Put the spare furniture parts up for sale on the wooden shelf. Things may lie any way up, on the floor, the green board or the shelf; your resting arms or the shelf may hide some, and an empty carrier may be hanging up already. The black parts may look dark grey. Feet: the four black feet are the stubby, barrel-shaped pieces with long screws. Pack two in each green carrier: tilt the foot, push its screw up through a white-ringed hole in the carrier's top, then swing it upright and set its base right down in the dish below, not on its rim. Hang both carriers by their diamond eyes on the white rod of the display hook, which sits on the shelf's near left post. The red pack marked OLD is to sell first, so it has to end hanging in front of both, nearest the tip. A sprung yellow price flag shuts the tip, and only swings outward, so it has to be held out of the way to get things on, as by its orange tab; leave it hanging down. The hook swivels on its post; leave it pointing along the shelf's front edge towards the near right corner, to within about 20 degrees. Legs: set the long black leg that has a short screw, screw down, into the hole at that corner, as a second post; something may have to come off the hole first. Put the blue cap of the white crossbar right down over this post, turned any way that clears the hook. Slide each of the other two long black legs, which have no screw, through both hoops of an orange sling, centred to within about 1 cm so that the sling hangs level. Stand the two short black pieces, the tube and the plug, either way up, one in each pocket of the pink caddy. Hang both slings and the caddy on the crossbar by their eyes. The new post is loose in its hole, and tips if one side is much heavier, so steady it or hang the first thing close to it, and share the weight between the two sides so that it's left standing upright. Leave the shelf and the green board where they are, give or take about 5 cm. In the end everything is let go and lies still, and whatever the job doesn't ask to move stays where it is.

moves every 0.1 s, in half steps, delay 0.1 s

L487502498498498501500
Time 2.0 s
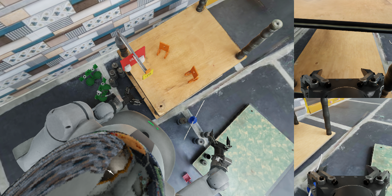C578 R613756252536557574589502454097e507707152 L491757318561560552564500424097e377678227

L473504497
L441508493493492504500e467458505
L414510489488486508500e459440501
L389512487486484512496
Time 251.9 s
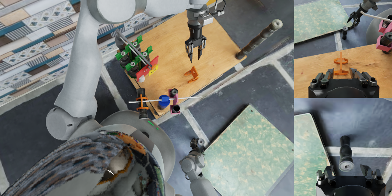C578 R586773232542586527446500584069e579665136 L561686337519587454407501462038e473587331

hold
hold
R508520506 L505522490
R515536511 L509538479499502498500
R518538511 L506544474
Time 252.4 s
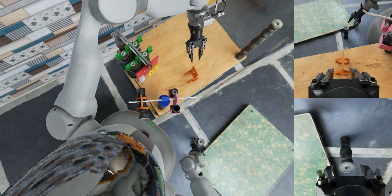C578 R587776233542586527446500584069e579667137 L562688336520587455407501462038e474588331

R513532510 L504534480
R507520505 L502518490
R505516506 L501516492
R505516506 L501518492e498516510
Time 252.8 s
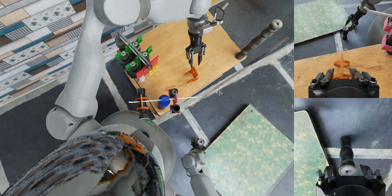C578 R590781235543586527446500584069e578670138 L564694332520586454407501463038e475590332

R505516506 L499520490e496520511
R504514505 L502514490
R505514506 L503514492
R505514506 L502514493
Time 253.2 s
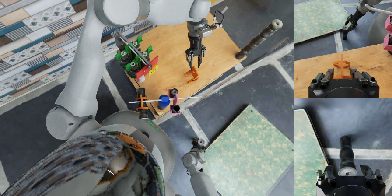C578 R591784235543586527446500584069e577672139 L564697331519586454407501463038e475592333

R504514505 L502516493
R503508503 L500512494
R498504501501500502460 L499506498501502502461
R498502501501500502460 L498502501501502502461e495510507
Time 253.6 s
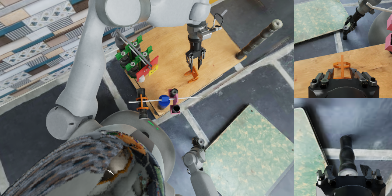C578 R592786236543586527446500584069e577673140 L564699330520586454407501463038e476593333

R500500500500500500460 L498502501500500500472e494510508
R500500500500500500460 L500500500497498500492
R499500498500500500460 L498502501498500501495
R499500498500500500460 L498502501500500500495
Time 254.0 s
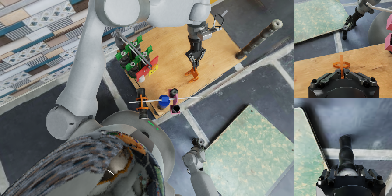C578 R592786237542586528446499584045e577673140 L564699329519587453407501464006e475594334

L500500503500500500495
hold
hold
hold
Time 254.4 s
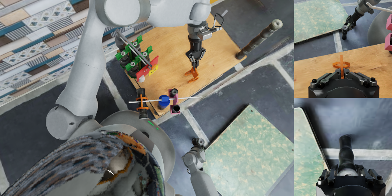C578 R592786237542586528446499584045e577673140 L564699330519587453407500464006e475594334

hold
R500486500 L500488500
R500470500 L500474500
R505442509506504513490 L502454493500486500495
R512422516512510526490 L502444487499474498495
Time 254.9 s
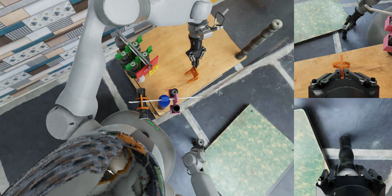C578 R590783236539588527447497585045e578670139 L564696329519587454408500462006e474591333

R531404534518512530490 L494434468499462498495
R535404544517512533490 L487432451500454500495
R537404555519514534490 L484438445501462502495e422442486
R538404562521516537490 L485448452500470503495e437460488
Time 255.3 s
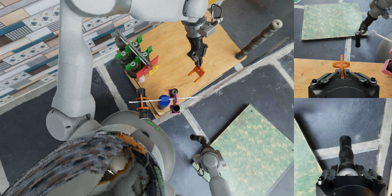C578 R591769241521592533457478587045e583658136 L565684326532586461421501439006e462580331

R536398569521518540490 L491462465497480500495
R537392574521518540490 L495472478500490500495
R529382583524518540490 L495490491
R526378583525520542490 L499496496
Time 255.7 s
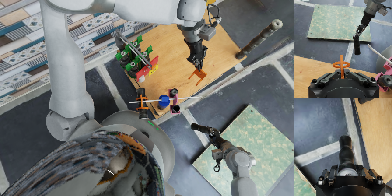C578 R593747256493588547482453586045e586651136 L563675319537587466432500427006e453574329

R524372580525518542490
R520370578525516542490e504532520
R520368575525516542490e504538523
R518364577526518543490
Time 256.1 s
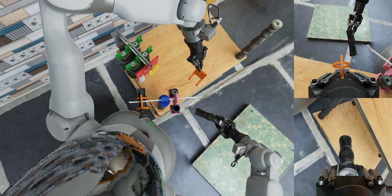C578 R595725270475576560507439579045e587653139 L563675319537587466432500427006e453574329

R516376571526516543490
R512388566525516544490
R502422554520514536490
R494450545516510528490
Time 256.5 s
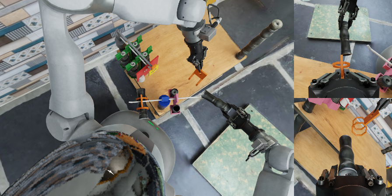C578 R596698285460550577540434564045e588659144 L563675319537587466432500427006e453574328

R488478532513506521490e492534512
R491494523509506513490
R495496512505504506490
R500492506
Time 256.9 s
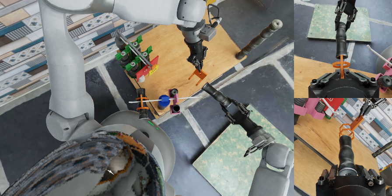C578 R594695291458540582551436557045e587664146 L563675319537587466432500427006e453574328

R501490504
R503492503
R503492503
R503492503
R503492503
R503492503
R501494502
R500496503
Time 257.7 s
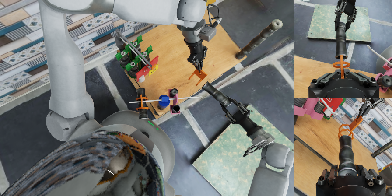C578 R594694291458539582551436557045e587665146 L563675319537587466432500427006e453574328

hold
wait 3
R492498507
R485498513
R480500514
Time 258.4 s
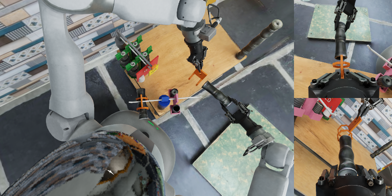C578 R593693292459539583552435556045e587665147 L563675319537587466432500427006e453574328

R482504513
R485504510
R487502509
R488504508
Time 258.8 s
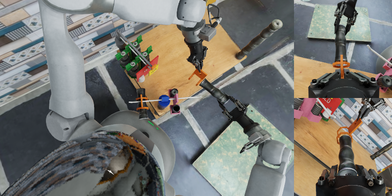C578 R590693295459538583552435556045e587666148 L563675319537587466432500427006e453574328

R488504508
R487504509
R487502509
R487502509
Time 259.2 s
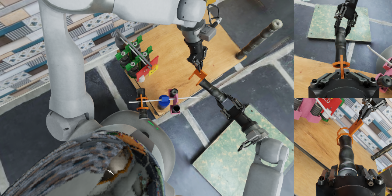C578 R588693296459539583552435556045e587667149 L563675319537587466432500427006e453574328

R492502507
R497502503
hold
hold
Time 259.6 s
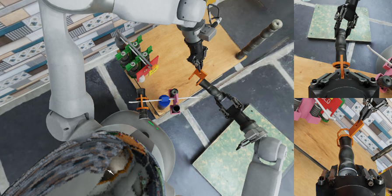C578 R587693297459539582552435556045e587668150 L563675319537587466432500427006e453574328

hold
R490502506497502500490
R483502514
R476500518
R476502518
R479500515
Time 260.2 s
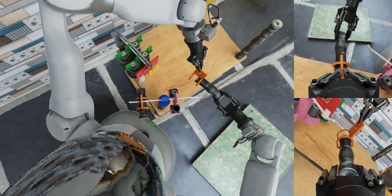C578 R585694300460540583552436556045e587669151 L563675319537587466432500427006e453574328

R482500513
R486502512
R487502509
R487502509
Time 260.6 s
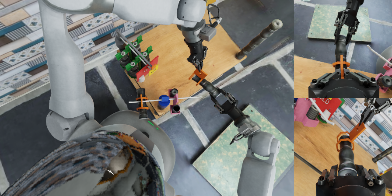C578 R582694302459539582552436556045e587671153 L563675319537587466432500427006e453574328

R489502509
R488502510
R488500510
R487500509
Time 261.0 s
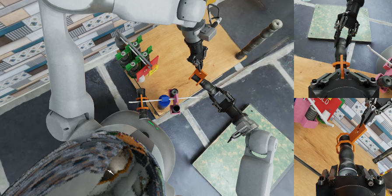C578 R580694305459539582552436556045e587672155 L563675319537587466432500427006e453574328

R493502504
R496502501
hold
hold
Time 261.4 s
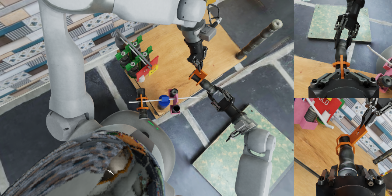C578 R578693305459539582552436556045e587673155 L563675319537587466432500427006e453574328

R489502509
R479504518
R473502521
R476500518
R482500516
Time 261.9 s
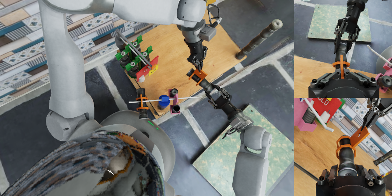C578 R575694309460540582552436556045e587675158 L563675319537587466432500427006e453574328

R489500509
R490502506
R491502508
R488500510
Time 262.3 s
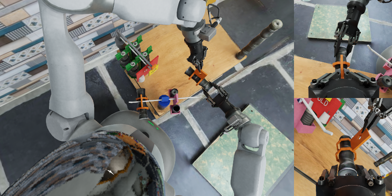C578 R573694311459540582552436556045e587676160 L563675319537587466432500427006e453574328

R488500510
R488500508
R493502504500500500520
R497500503500500500520
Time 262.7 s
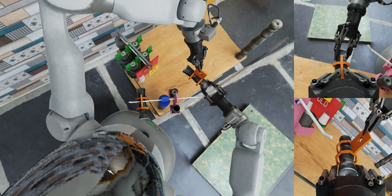C578 R571694312459539582552436556045e587677161 L563675319537587466432500427006e453574328

R498502501500500500517
R499502498500500500507
R499504498
R500504497
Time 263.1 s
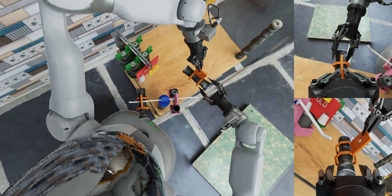C578 R571693313460539583552436556063e587677162 L563675319537587466432500427006e453574328

R500504497
R500504497
R500504497
R500504497
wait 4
R507494489
R513488475
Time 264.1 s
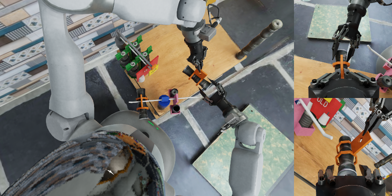C578 R571694313459539583552436556064e587677161 L563675319537587466432500427006e453574328

R528478455
R536472440
R557480446
R571488457
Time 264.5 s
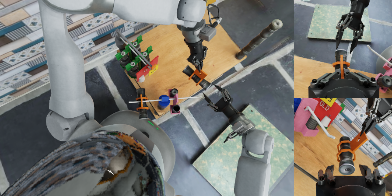C578 R575690303459539582552436556064e587671153 L563675319537587466432500427006e453574328

R597494456 L503498495499504498494
R617494449 L505498488499508498494
R616492451e502490493 L510496481497520497494
R598488455e502496499 L513494473497530497494
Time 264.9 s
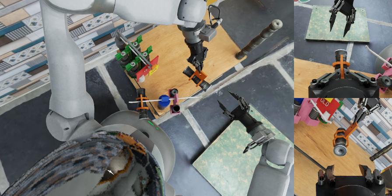C578 R593688293458539582551436557064e588666149 L563675316535586463428500430006e454574329

R565488471 L517494467497534497494
R543494482 L520492459498540494494
R520494493 L526494444500542497494
R509496498 L529496433503540497494
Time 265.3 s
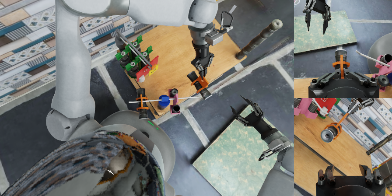C578 R605687288459539582552436556064e588665149 L565674308525585453412500452006e463577328

L529496433504542499494e565520487
L521500442505542503494e565524487
L517500459504534502494
L508502472504526499494
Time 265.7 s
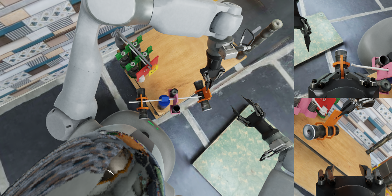C578 R605687288459539582552436556064e588665149 L569674294509586450402499481006e476580325

L501504492504516499494
L498504494503512500494
Le501514510
Le496514511
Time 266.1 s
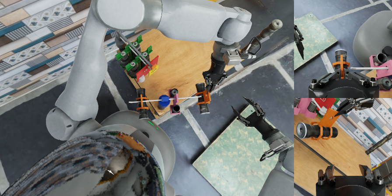C578 R605687288459539583552436556064e588665149 L569675292503588452400500493006e480582324

hold
hold
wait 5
L490502501
L482502500497500500494
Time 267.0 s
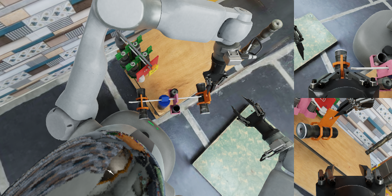C578 R605687288459539583552436556064e588665149 L569675292503587452400500493006e480583325

L477502498
L476504497
L483502496
L485504497
